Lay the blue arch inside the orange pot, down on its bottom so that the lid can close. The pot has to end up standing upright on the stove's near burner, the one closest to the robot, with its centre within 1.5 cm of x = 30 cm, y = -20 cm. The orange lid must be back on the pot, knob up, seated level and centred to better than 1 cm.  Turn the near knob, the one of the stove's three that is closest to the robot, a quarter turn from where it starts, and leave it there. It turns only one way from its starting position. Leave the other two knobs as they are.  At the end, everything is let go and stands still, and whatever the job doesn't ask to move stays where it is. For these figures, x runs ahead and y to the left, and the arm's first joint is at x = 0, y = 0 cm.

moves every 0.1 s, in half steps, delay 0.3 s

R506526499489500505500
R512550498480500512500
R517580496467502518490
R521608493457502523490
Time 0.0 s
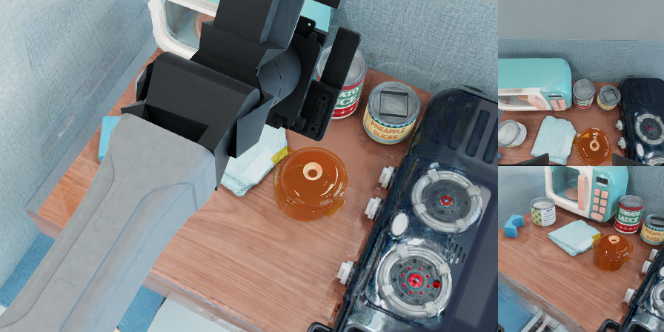C564 R513656346533567566590499456073

R510600485459500523500
R505600478457498525500
R505596476457498525493
R505582480463498523493
R503590476460498525493
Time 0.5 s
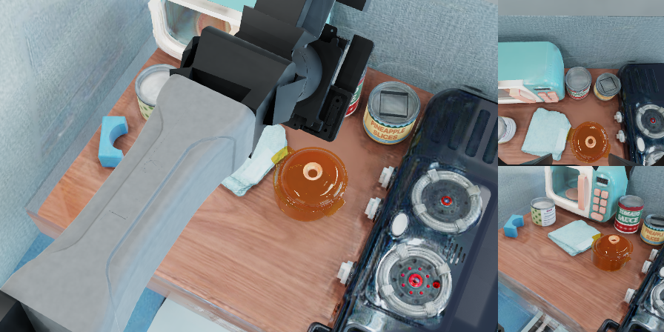C564 R518668347530579554589498454065

R499586474462498525500
R499582476465498524500
R495570477469498520500
R493560475471498521495
R493552477475498519495
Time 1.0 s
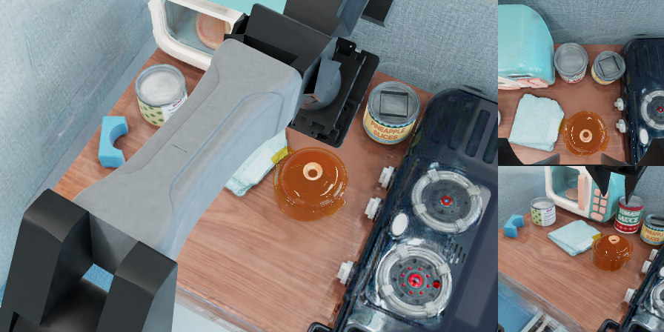C564 R521681347523589539588498453050

R495550479476500517500
R493550477478500517500
R491548477478498517500
R491544475478500515500
R493542477478500515500
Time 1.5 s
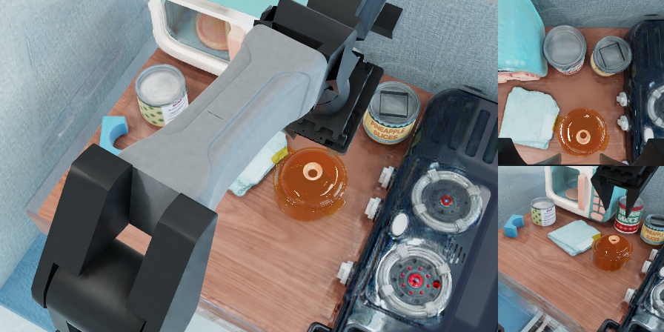C564 R522687347518593531588498453044

R493544477480500516500
R493538477482500514500
R491534475482500514500
R489528476484498512500
R489526476486498512500
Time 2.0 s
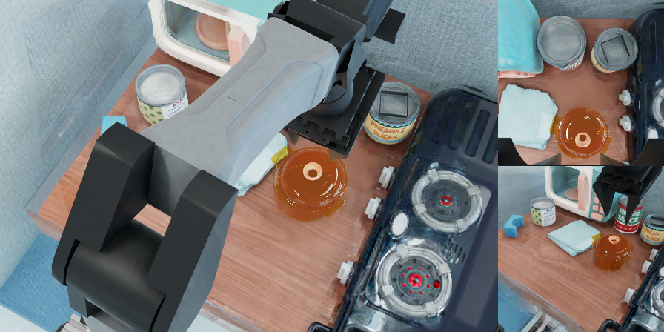C564 R523690347515595526588498453044

R489528476486498512500
R489528476486500512500
R488524480489500511500
R490516487491500507500
R493506493
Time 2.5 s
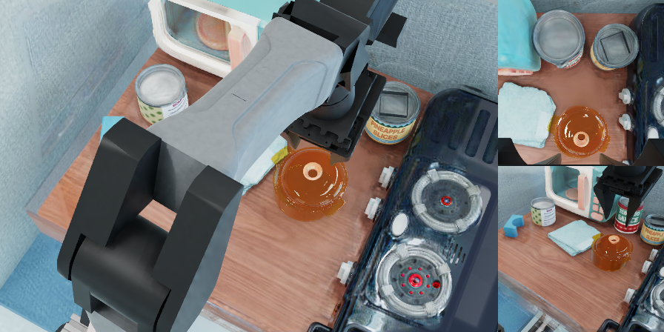C564 R523692346514596523588499453044

R496502498
hold
hold
hold
R503516506
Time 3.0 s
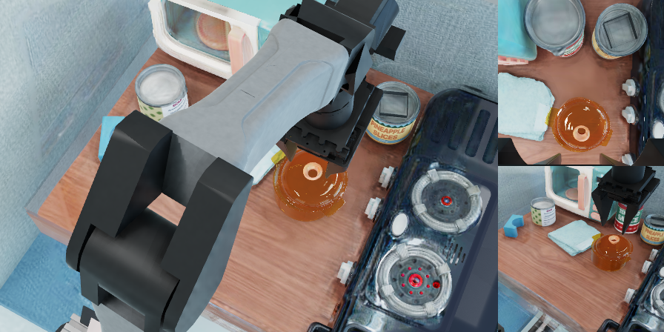C564 R522694344510598519588500453044

R505528509
R507536511
R508536515
R508534513
R507532511
R507532511
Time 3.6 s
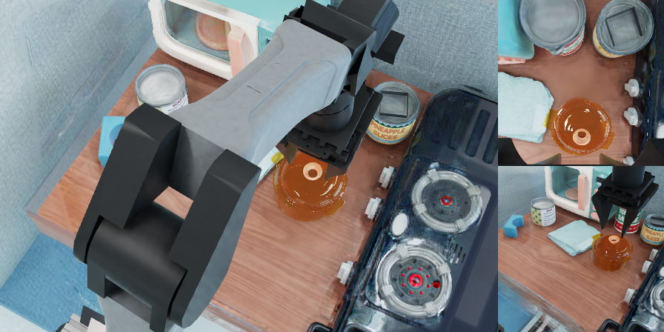C564 R522697344509598518588500453044

R507532511
R507532511
R505528509
R505522507
R503518504
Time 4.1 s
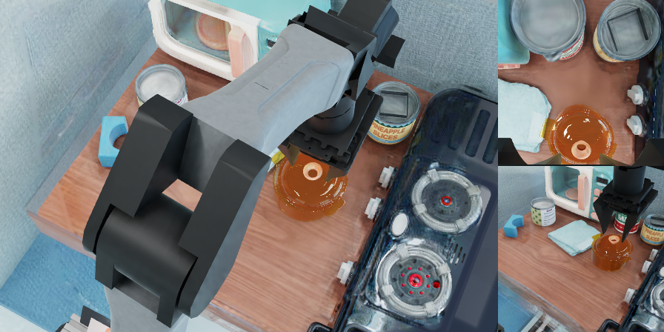C564 R523701345509598518588500453044

R501514504
R502514502
R502514502
R502514502
R502510502
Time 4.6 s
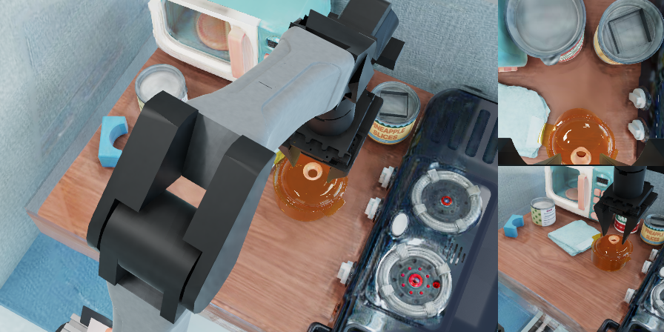C564 R523702346510598518588500453044

R502504502
R501502504
hold
hold
R498500498500500500466
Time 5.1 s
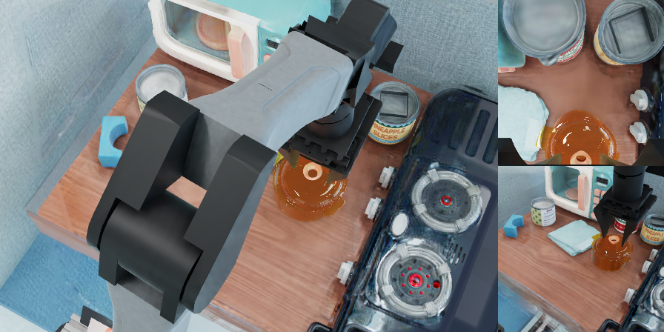C564 R524704346510598519588500453044

R498500498500500502466
R498498498500500502478
R500498498500500500491
R500498498500500500491
R500498498500500500491
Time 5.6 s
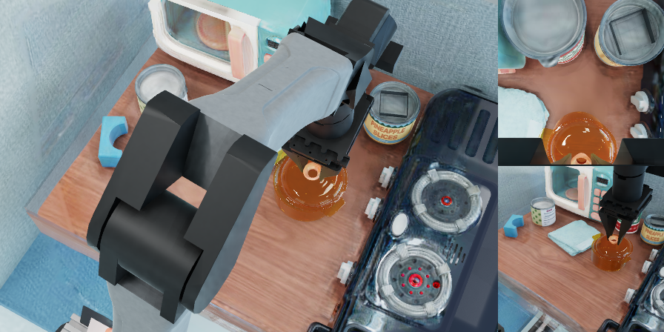C564 R524704346510597520589500453020

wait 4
R502476500
R504456502
R502440498
R501430494
R493442473
R484452450
R475464428
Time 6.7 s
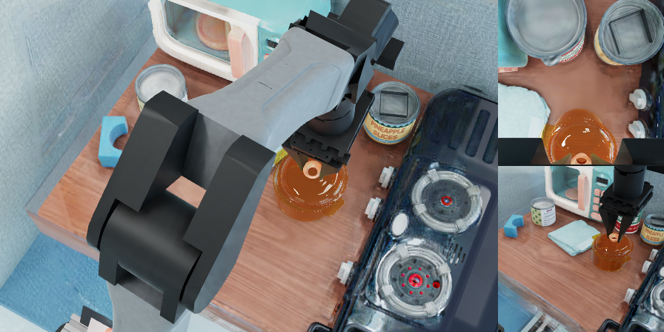C564 R524701346510598519589500454020

R466480415
R468492419
R473500430
R480504437509498495490
R489500458511498493490
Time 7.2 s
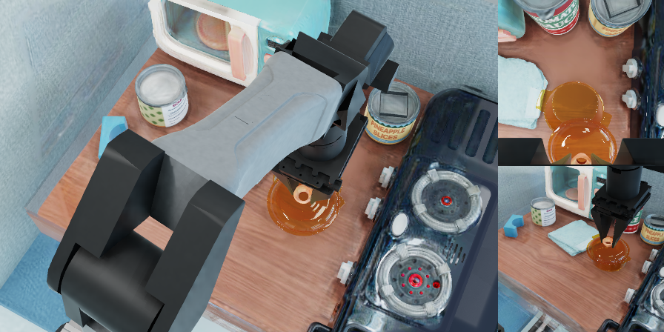C564 R518698332508598516588500453020

R495510475511498493490
R503518492513498492490
R503526494511498493490
R506522501511500493490
R513514512513500492490
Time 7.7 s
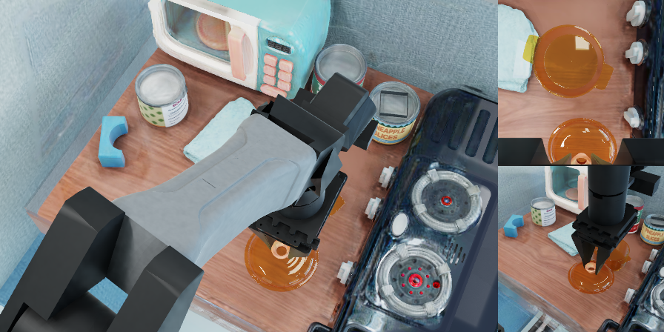C564 R513703319507599515589501453020

R516510520513500490490
R516508520513500492490
R514506518511500493490
R512508516509500493490
R511510511507500495490
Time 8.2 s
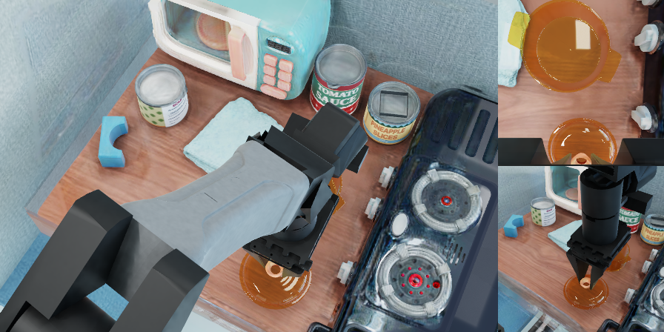C564 R512709317508598516589501454020

R509512509506500497490
R509508509504500497490
R509504509
R507502509
R505502509
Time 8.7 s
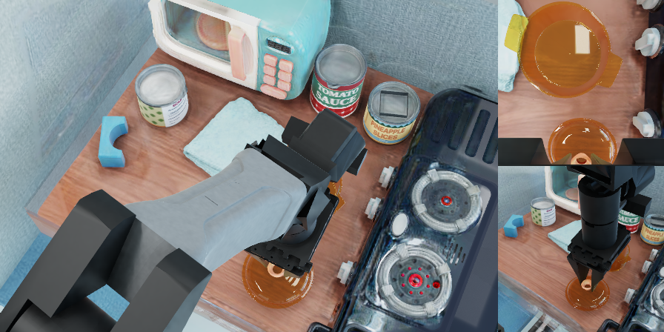C564 R512711318509598518589500454020

R505502507
R505502507
R503502504
R503500504
hold
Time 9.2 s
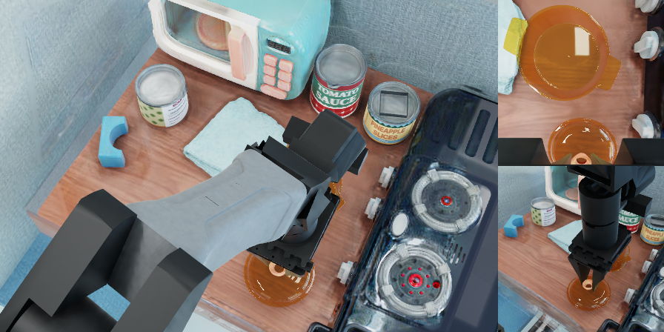C564 R513711318510598519589500454020

hold
hold
hold
R500500500500500500522
R500500500500500500522
R500500500500500500518
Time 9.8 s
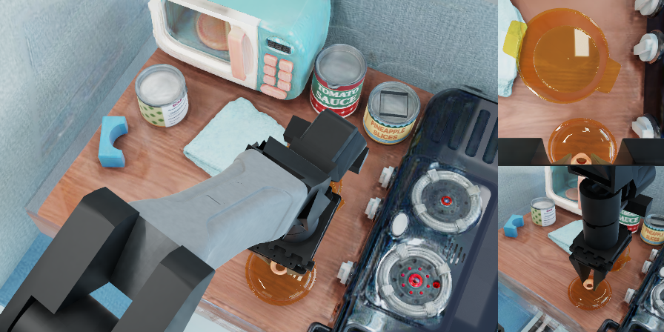C564 R513711319510598520589500454020

hold
hold
hold
R501478504
R503456506
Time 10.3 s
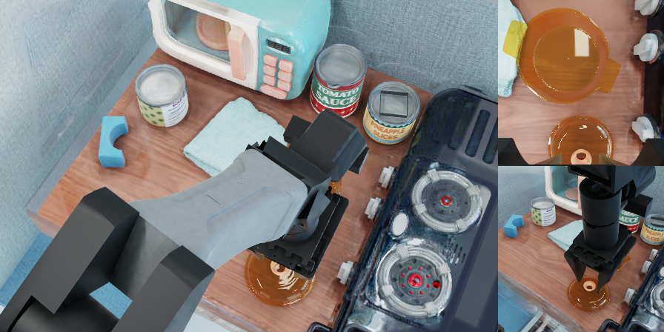C564 R513711319510598520589500454043

R492446515502498500500
R481440524504494499500
R454450532508490499500
R430460541510486499500
R430466541510488499500
R430472541510490499500
R428476543510490497500
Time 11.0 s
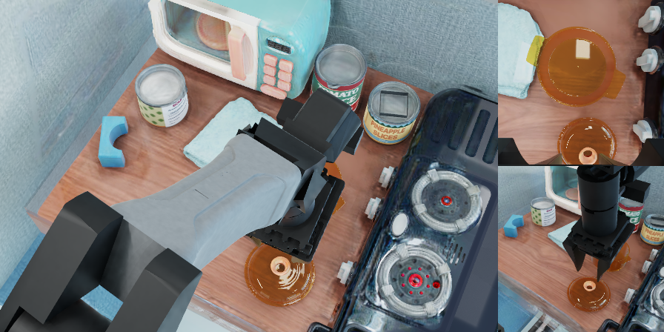C564 R509706324510597523592500460043

R423476549512490498500
R447476540513494496500
R452476544515496494500
R449474552517496494500
R438472563519490492500
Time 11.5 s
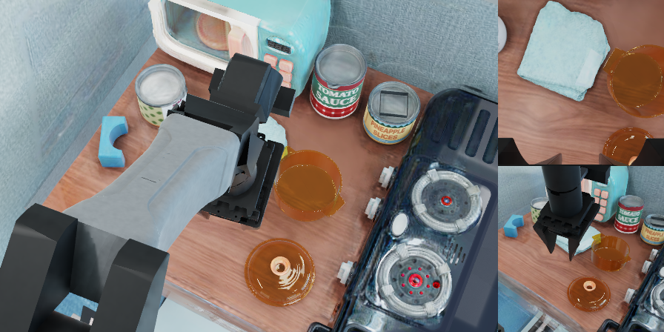C564 R494705332505596527596503472043

R453472552519494492500
R458472557519496492500
R453472565519496492500
R440470573521492491500
R451476564517494492500
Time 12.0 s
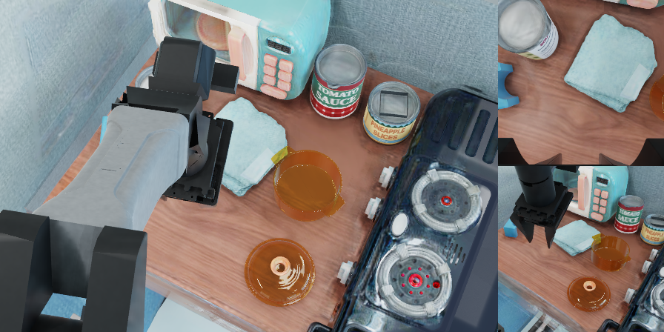C564 R483704338502595532598504481043

R454478561517496494500
R452480562517496494500
R441478567517492494500
R448478560517492494500
R456480557517494494500
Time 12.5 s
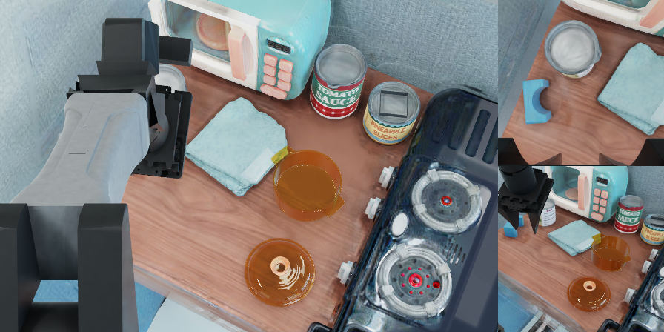C564 R472703347501592539599503490043

R465484550515498494500
R466488548513498496500
R468486544513498496500
R477490539512500498495
R482492534510502497495
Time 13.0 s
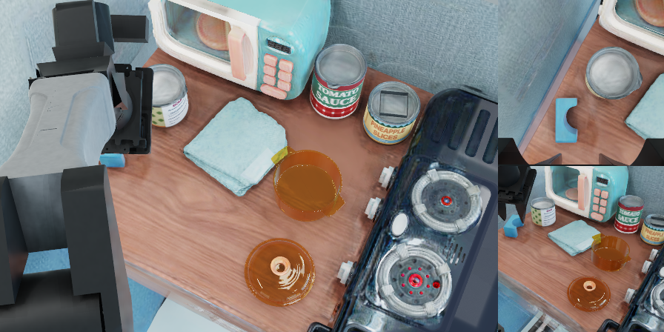C564 R462703354499590543600502499043

R484496530508504497500
R484496530508504497500
R482494530508504497500
R484492530510504497500
R484492530510506497500
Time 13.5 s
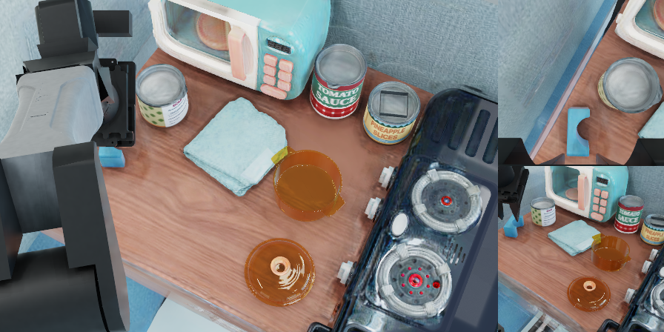C564 R459705357499590544600501501036

R489488527508506497500
R491486523508506499500
R493484521508504499500
R495482520508504499500
R496484518506504497500
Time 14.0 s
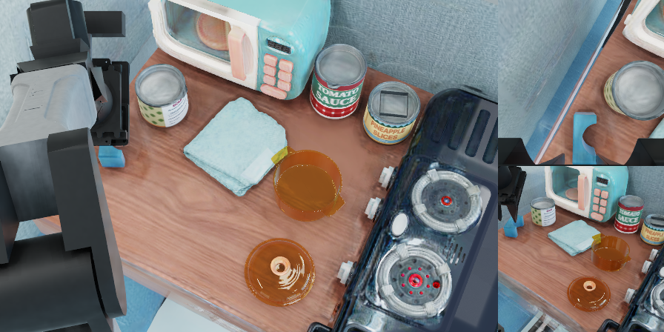C564 R457707359499589545600501500036

R496484518506504497500
R496486516506504499500
R497492508
hold
hold
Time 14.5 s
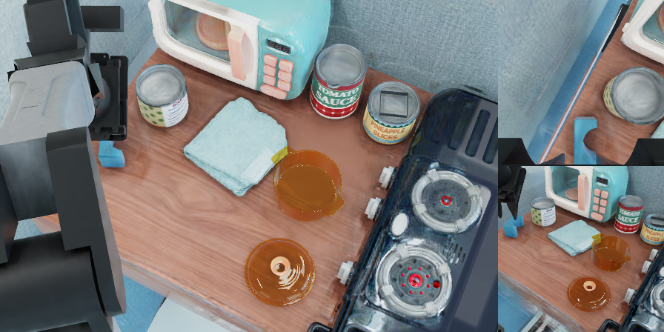C564 R456705361500588548600501499036

hold
hold
R500512502500496500500
R501522504
R501532506
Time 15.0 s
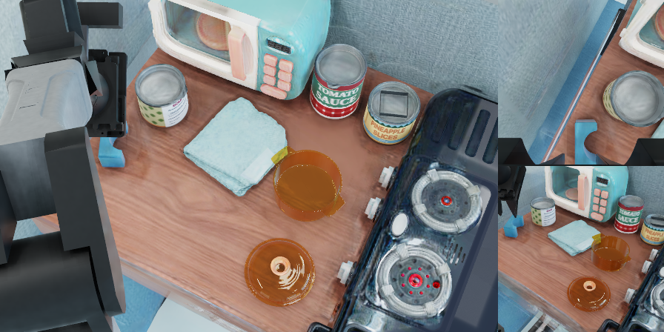C564 R456705361501587548600500498036

R503538504
R504538501
R504530497
R505530493496496499500
R505532489494496499500
R505536489494496499500
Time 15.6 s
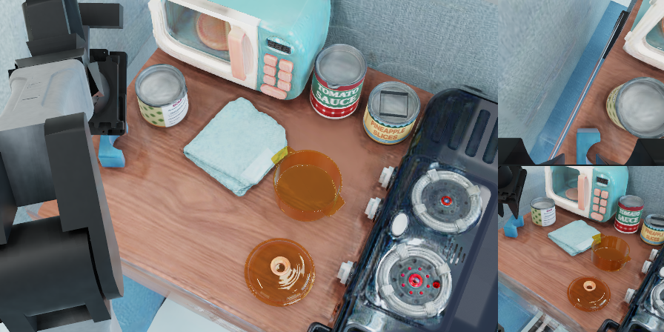C564 R456708365500587550600501498036

R506538487494496499500
R508534487494496499500
R508530483494496499500
R508528481494496497500
R509528479492496497500
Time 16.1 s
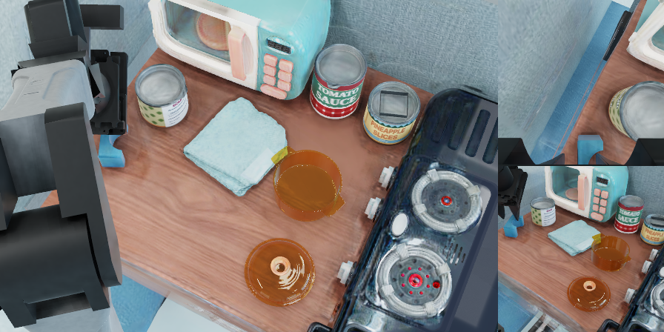C564 R455710366500586551600501498036

R509528477492496497500
R509528475490496497500
R509528475490496497500
R509528473490496499500
R509528473488496498500
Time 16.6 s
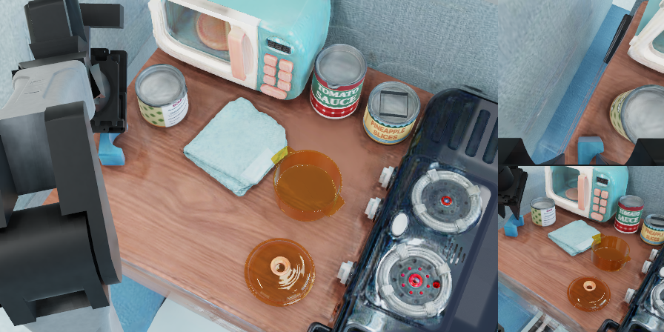C564 R455710367500585552600501498036

R506526470488498498500
R506526470486500498500
R506526470486500498500
R506526469486500498500
R506526469486500498500
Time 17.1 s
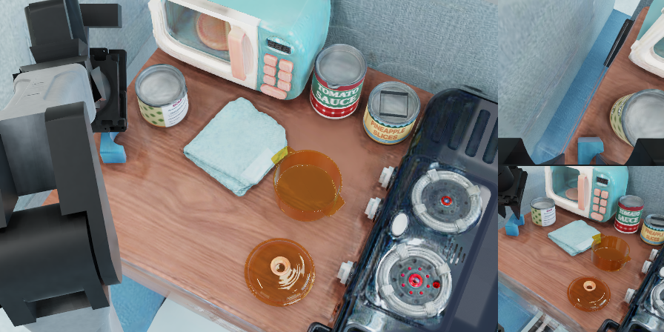C564 R455710368500584554600500500036

R506510470486500498500
R506494469486500500500
R514484466486498500500
R523472465486496498500
R522470471488496500500
R512464487
R502460498503498504500
R495456505507498505500
R495456507507498507500
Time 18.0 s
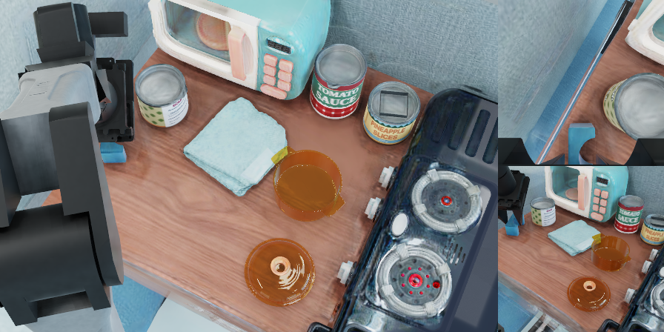C564 R459713362502589546600497502036

R495456507507498507500
R497460510507498505500
R498470512508500503500
R498484512
R499490510
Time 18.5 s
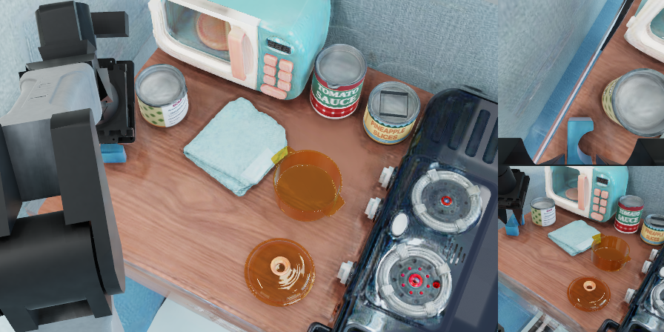C564 R458709362500589547600499503036

R499492510
R499494510
R499496508
R499498504
hold
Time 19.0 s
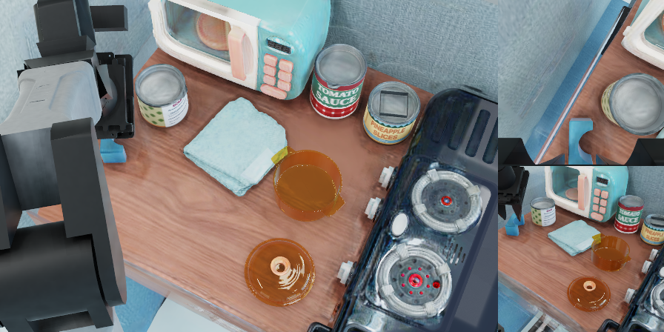C564 R458707363499588548600499503036

hold
R499512504500500500506
R499520508500500500506
R499526508
R499526510
R499532510
R501538510
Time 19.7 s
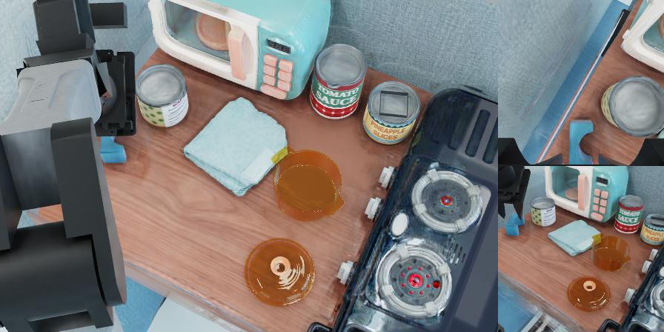C564 R458707363499588548600499503042

R499544508
R499546508
R499544506
R499540504
R500536500
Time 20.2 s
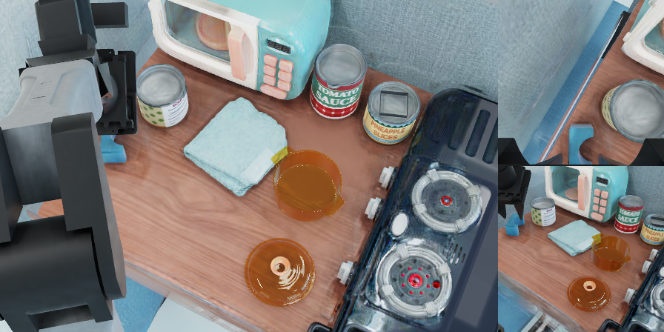C564 R458709364499587549600500503042

R500534498
R501534496
R501534496
R501534494
R501530492
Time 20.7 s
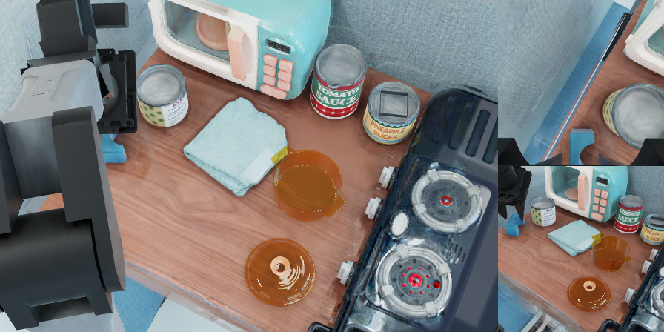C564 R458710365499587550600500503042

R501522490
R501512492
R501506496
hold
hold
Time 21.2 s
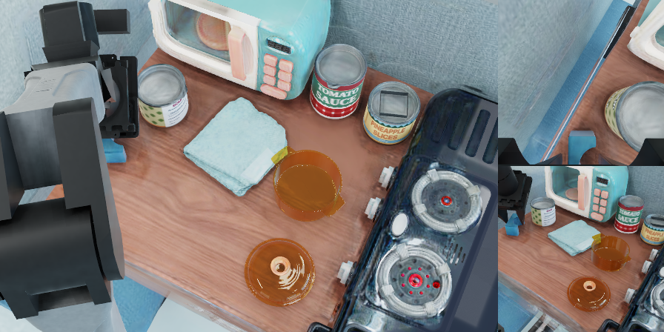C564 R458713365499587549600499503042

hold
hold
R501502496498500500464
R500502498498500500464
R500500498498500500477
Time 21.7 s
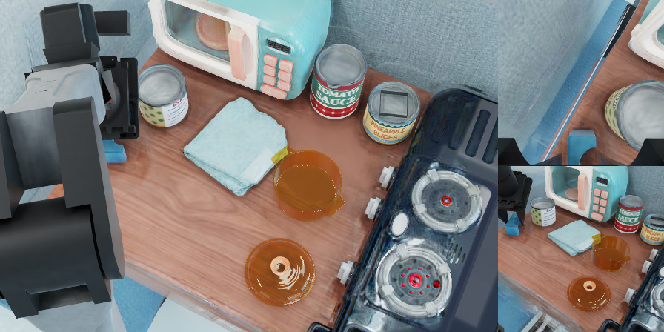C564 R458714365499587549600500503042

R502500498498500500494
R502500498498500500494
R502500498498500500494
hold
hold
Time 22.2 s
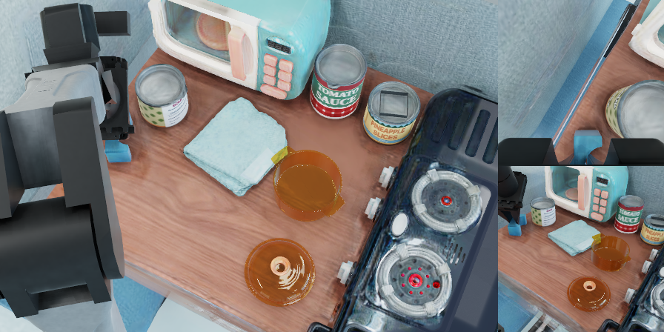C564 R458714365499587549600500503013

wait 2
R500474500
R499446504
R512422504
R521400509
R546404500508502501490
R564412490510500501490
R550430490510498501490
R552448486510496501490
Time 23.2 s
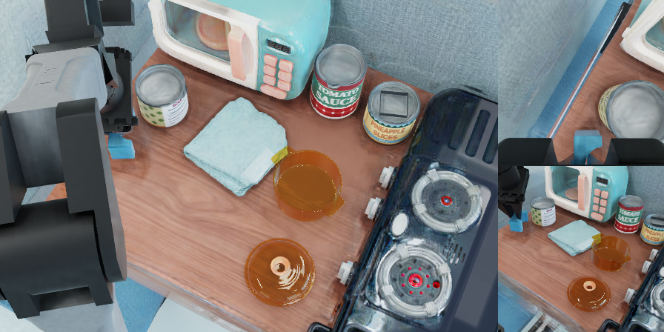C564 R462707364500590544600499502013

R555460481508494503490
R568464474508494503490
R558468475508496501490
R554468475508494501490
R554470475508492501490
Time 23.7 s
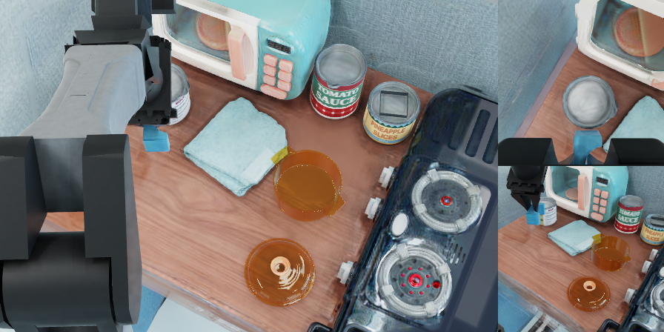C564 R476701362501589545600500499013

R564468472508492501490
R555468477508494501490
R553470477508492499490
R553470477508492501490
R564468474508492501490
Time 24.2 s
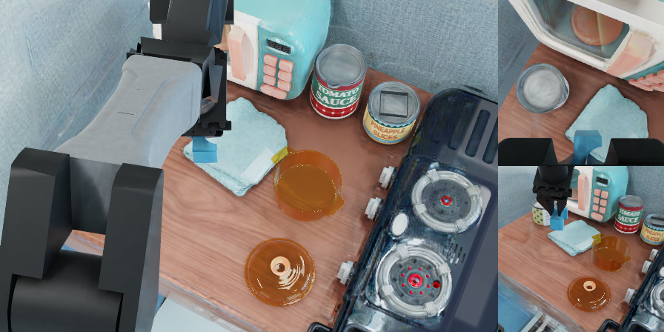C564 R492700357501589545600500497013

R555466479508494499490
R555464483508492497490
R556460489510492497490
R564456492512492498490
R557456499513494496490
